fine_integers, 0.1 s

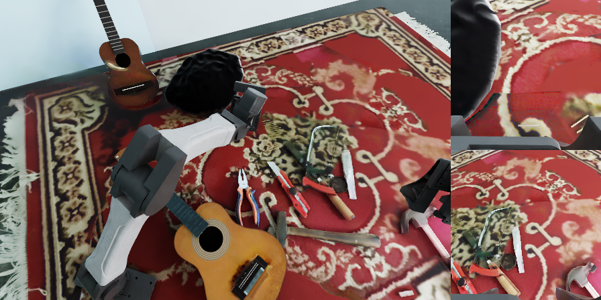R 337 -304 231, 74 2 -67, 1 -100 -2, 74. L 567 105 19, 79 3 -62, 2 -100 -3, 46. Camera 124 53 654, 44 12 -89, 27 -96 0
33741,-30351,23063,-28496,-44,-12616,7400,56750,10481,1901,-27971,-80,-13600,4643

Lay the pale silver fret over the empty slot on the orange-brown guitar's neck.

33738,-30350,23054,-28497,-44,-12612,7400,58405,9988,2225,-27799,-701,-13988,4758
